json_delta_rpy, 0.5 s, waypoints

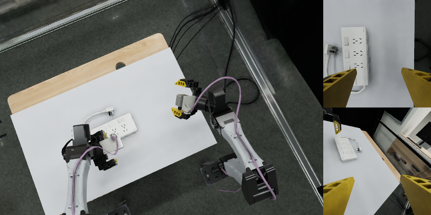R 339 -192 197, 65 66 -39, 76 -49 43, 94. L 270 135 107, -5 -40 -92, -100 1 5, 93. Camera 125 -34 1295, 18 -8 -98, -42 -91 0

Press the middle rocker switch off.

{"right": {"position": {"x": 0.0, "y": 0.1, "z": 0.1}, "rotation": {"roll": -0.1, "pitch": -0.1, "yaw": -0.1}}, "left": {"position": {"x": -10.6, "y": 7.3, "z": 21.5}, "rotation": {"roll": -1.0, "pitch": -2.3, "yaw": -0.1}, "grip": 1.00}}
